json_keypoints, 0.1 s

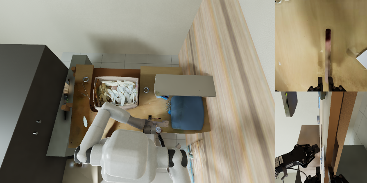R 142 -213 2, 94 35 0, 0 1 -100, 15. L 274 -136 20, 42 -8 -90, -91 -3 -42, 10. Camera 63 -46 1204, 36 2 -93, 4 -100 -1
{"right": {"points": [29.9, -254.9, 2.4, 142.4, -213.0, 19.4, 142.2, -212.8, -15.3]}, "left": {"points": [223.5, -126.0, 128.0, 260.7, -136.6, 13.4, 288.1, -135.5, 26.1]}}

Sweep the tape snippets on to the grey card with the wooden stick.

{"right": {"points": [18.1, -258.7, 2.3, 130.7, -216.7, 18.6, 130.3, -216.6, -16.1]}, "left": {"points": [220.6, -125.6, 140.3, 257.0, -137.1, 25.6, 284.3, -136.0, 38.1]}}
